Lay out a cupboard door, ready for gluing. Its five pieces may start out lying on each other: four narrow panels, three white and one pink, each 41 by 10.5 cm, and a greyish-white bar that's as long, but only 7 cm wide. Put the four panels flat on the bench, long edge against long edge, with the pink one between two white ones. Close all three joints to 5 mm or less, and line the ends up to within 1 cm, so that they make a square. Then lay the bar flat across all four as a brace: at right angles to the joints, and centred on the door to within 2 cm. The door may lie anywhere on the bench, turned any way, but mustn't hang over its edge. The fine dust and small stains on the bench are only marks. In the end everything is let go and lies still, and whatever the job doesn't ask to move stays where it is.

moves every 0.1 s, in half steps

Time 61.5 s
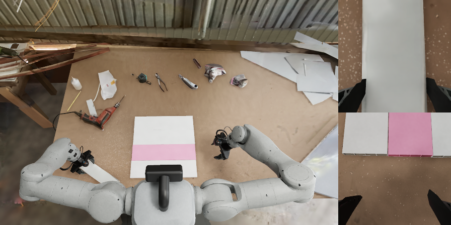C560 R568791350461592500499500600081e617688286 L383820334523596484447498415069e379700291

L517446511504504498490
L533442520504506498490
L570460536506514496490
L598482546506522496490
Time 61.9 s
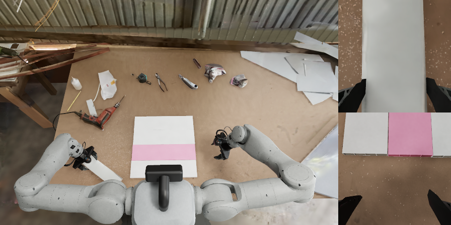C560 R568791350461592500499500600081e617688286 L392811339523596485442501418069e379701286

L612496532498532502490
L623502529496536502490
L631504530496538500490
L630504532496536500490
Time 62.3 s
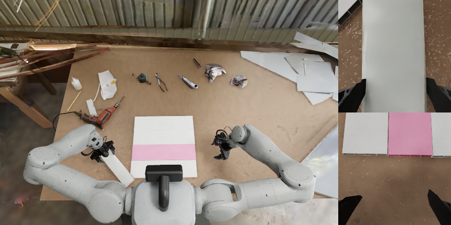C560 R568791350461592500499500600081e617688286 L417810347519596480425501434069e387691307

L630504534496536502490
L632504536498536502490e572502600
L634504536498536500490e581508593
L632504536498536500490
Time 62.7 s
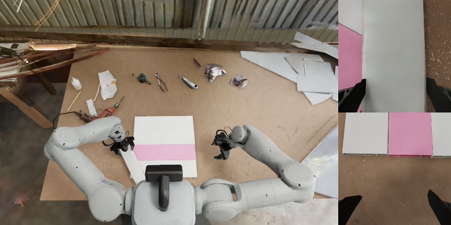C560 R568791350461592500499500600081e617688286 L440810354514596476413500450069e399691325

L630504538500536500490
L632504540500536500490
L630504540500534500490
L632502540500534500490e631514556
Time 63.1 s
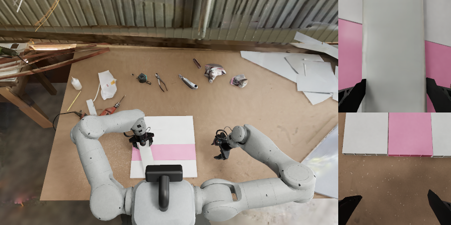C560 R568791350461592500499500600081e617688286 L469811364507596473403501475069e423694340

L620502535500532502490e630512543
L608502536500530502490
L587504527500522500490
L573506522500518500490
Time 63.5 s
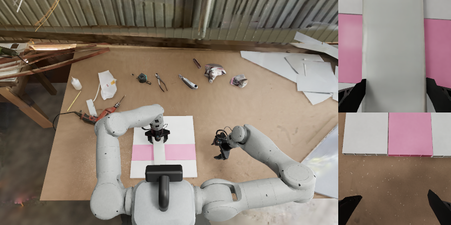C560 R569791350461592500499500600081e617688286 L489811370502596472400500493069e444698346

L551514515500514502490e574514504
L543522513500510500490e570514500
L516526507502506502490
L504526502
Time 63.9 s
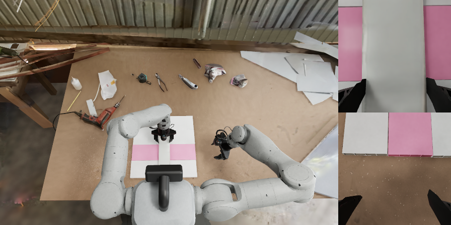C560 R569791350461592500499500600081e617688286 L496815372501596473400500499069e454701346

L496524500
L498520500e522506497
L498512500e520498497
L494502502
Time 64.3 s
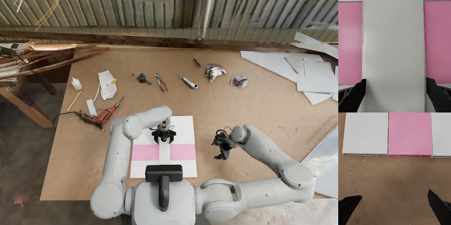C560 R569791350461592500499500600081e617688286 L497818372501596472400500499069e457702346

L496498504
L496498502
hold
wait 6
L500500500500500500514
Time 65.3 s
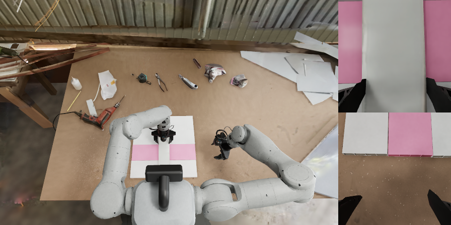C560 R569791350461592500499500600081e617688286 L496818372500596473400500499070e457702346

L500500500500500500514
L500500500500500500511
hold
hold
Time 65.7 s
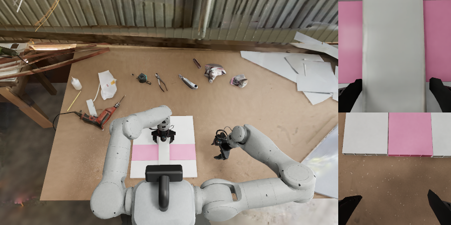C560 R569791350461592500499500600081e617688286 L496818372500596473400500499081e457701346

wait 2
L500480500
L500460500
L488440503500494500500
L472430502498490500500
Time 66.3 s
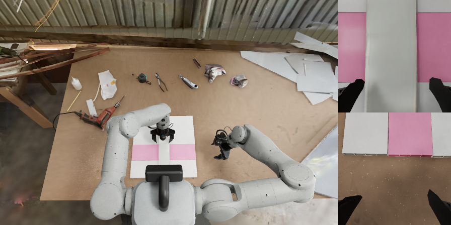C560 R569791350461592500499500600081e617688286 L494810372501596471400500497081e454695346

L444440505498480500500
L428452504498472500500e441444489
L398464502496464500500e419452483
L382466501496458500500
